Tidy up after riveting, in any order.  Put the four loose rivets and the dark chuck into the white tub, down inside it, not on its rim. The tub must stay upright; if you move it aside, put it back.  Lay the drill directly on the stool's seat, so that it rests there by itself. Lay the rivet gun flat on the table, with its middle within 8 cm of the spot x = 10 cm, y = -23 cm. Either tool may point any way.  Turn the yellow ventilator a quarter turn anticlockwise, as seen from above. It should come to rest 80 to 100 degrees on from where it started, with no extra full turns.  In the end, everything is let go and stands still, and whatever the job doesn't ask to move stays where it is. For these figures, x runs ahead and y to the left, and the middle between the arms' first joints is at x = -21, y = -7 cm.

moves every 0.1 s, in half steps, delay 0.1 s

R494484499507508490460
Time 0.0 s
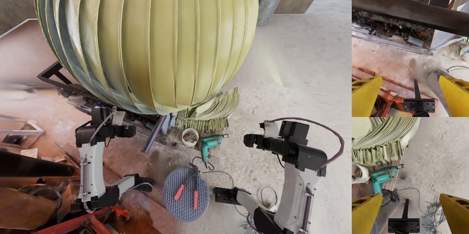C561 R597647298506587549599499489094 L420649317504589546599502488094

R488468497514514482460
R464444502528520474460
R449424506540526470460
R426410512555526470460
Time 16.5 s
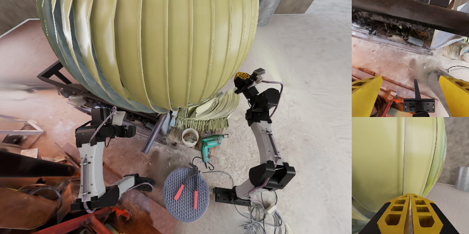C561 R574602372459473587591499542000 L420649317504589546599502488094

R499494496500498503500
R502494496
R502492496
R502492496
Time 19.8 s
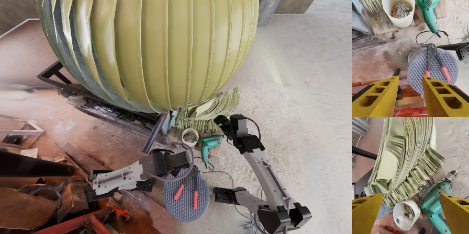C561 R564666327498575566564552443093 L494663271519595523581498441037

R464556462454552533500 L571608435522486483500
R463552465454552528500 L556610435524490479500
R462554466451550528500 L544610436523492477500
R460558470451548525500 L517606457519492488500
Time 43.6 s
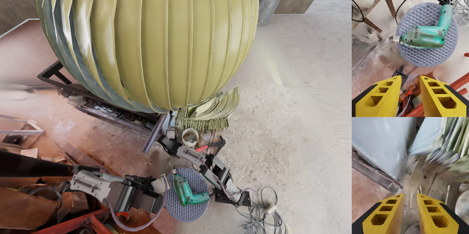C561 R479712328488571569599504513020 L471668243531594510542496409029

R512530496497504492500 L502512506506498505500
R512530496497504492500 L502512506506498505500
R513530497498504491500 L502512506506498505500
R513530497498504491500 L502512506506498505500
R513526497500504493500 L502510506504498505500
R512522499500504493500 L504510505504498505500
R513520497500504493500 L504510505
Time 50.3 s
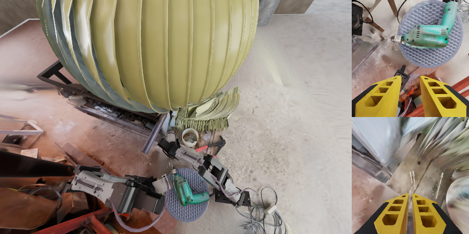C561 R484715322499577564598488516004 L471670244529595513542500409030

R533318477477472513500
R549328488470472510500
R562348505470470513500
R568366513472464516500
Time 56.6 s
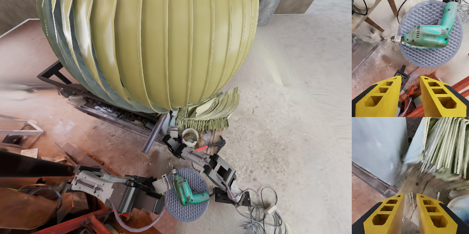C561 R484710331486564576599506514018 L472670244529595513542500409030

R505538486494498492500
R505534486497500492500
R505532486497500492500
R506532488497500492500
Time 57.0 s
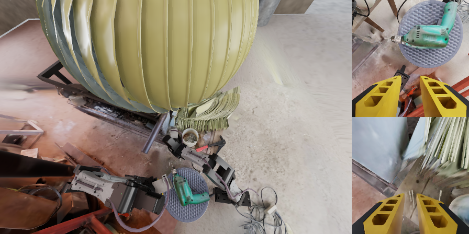C561 R484712330485565574599506515018 L472670244529595513542500409030

R506532488497500492500
R506532488497500492500
R506532488497500492500
R506532488497500492500
R507528492497500492500
R504520495
R502508496
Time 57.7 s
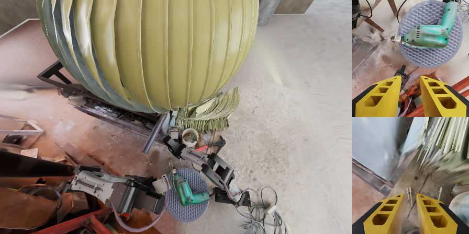C561 R485715330487567573599504514018 L472670244529595513542500409030

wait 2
R500512493499500496500
R499524486498500494500
R501534484497500492500
R503540485497500490500
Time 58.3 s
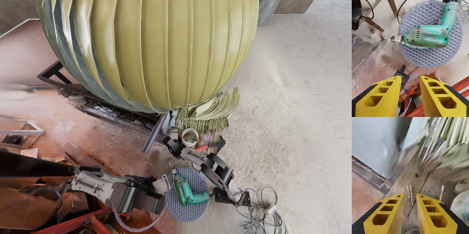C561 R484717328487568572599503515018 L472670244529595513542500409030

R505528494498502491500
R505518496498502494500
R506510501500502497500
R505502504
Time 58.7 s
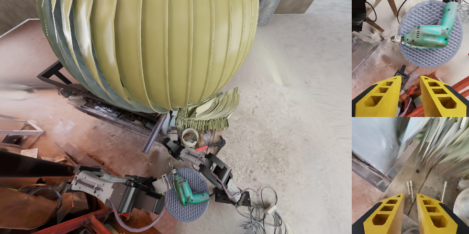C561 R484719327488568572599501515018 L472670244529595513542500409030

R505502504
R505502504
R504502502
R504502502
R504502502
R504502502
hold
R503506500499502498495
R503510500499500498495
R502510499499500498493
R499510498497500500494
R499510498497500500495
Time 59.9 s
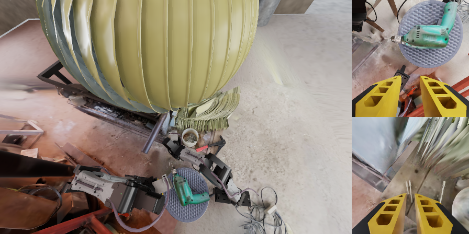C561 R485719328489568573599500514011 L472670244529595513542500409030

R499510498497500500495
R499510498497500500495
R499510498
R499510498
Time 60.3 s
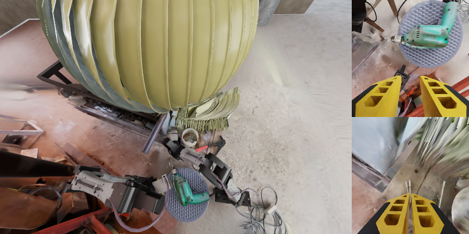C561 R485719328490568573599500514001 L472670244529595513542500409030

R499510498
R499510498
R501474494509504488506
R501438489517510477500
R500402480526510465500
R488370474533506464500
R492352476518494481500
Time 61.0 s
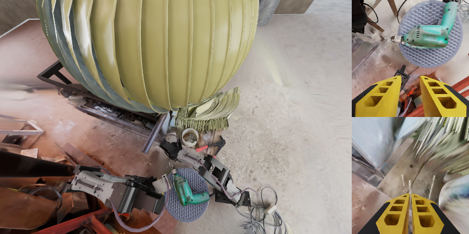C561 R487716323503568573598482512001 L472670244529595513542500409030

R506348478499484496500
R527334482479476511500
R533318487464470525500
R552332498458470530500
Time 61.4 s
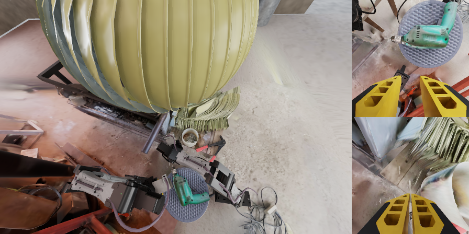C561 R491703316508574567593470522001 L472670244529595513542500409030

R564356501455470530500
R569414508451468522500
R568454516452468519500
R550504529459466522500
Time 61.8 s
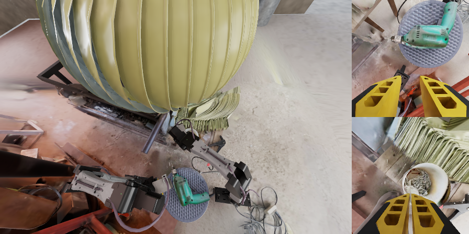C561 R507688318500591542592483535001 L472670244529595513542500409030

R534540542467466526500
R510572540480470520500
R494586535492476516500
R493572508495482506500
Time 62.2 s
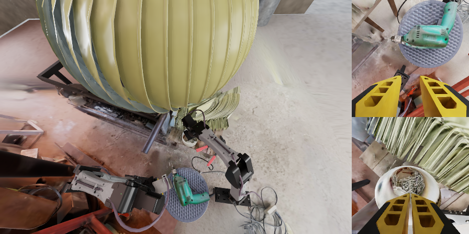C561 R516697326490596527590497544001 L472670244529595513542500409030

R497552492492488503500
R498520494498492504500
R496500501502496506500
R497496502503498508500
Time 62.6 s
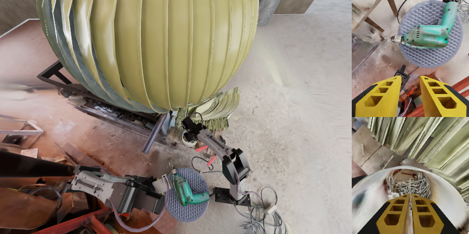C561 R516707325490597521587498549001 L472670244529595513542500409030

R495500504503500508500
R497500502503500508500
R497494502503500508500
R497492502502500506500
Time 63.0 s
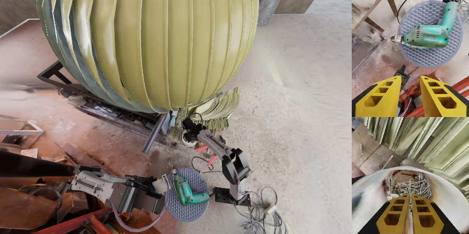C561 R516708325490597522587498549001 L472670244529595513542500409030

R495490504503500508500
R495490504503500508500
R495490504503500508500
R495490504503500508500
R495490504503500508500
R495490504503500508500
R495490504503500508500
R498488501502500506500
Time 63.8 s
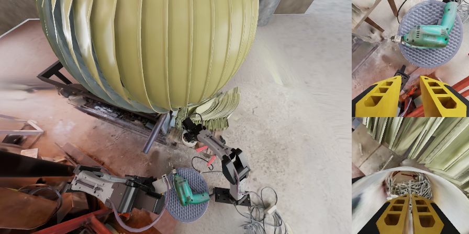C561 R516709325489597522587499549001 L472670244529595513542500409030

R500486503
R500484503
R500484503
R500484503
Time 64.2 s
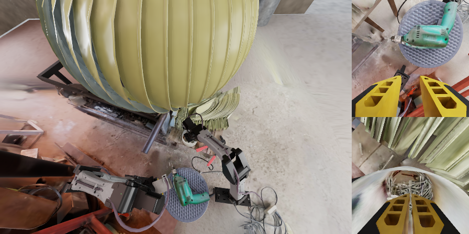C561 R516709325488597521587500549001 L472670244529595513542500409030

R500484503502500503514
R500484503502500503511
R498484504502500503506
R498484504
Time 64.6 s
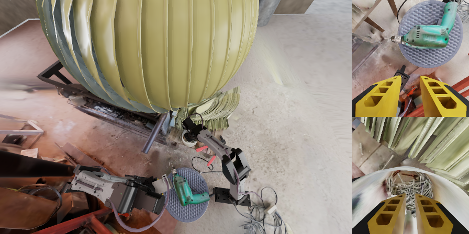C561 R516709325488597521587500549013 L472670244529595513542500409030

R498484504
R498484504
R500446500505498504500
R500410497508496507500
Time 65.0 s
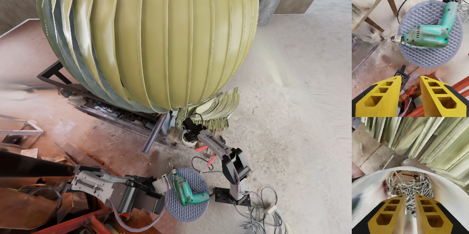C561 R516709325488597521587500549012 L472670244529595513542500409030

R484372502514492515500
R465344514523488523500
R443350524539488528500
R429372529552492528500
